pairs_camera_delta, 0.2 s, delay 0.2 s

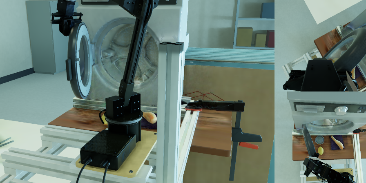R -216 -182 847, -23 83 51, 73 -20 66, 0. Camera 392, 0 -96 -29

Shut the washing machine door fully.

position x=+51 y=-1 z=-2 rotation rx=+3.5 ry=+8.1 rz=+5.3
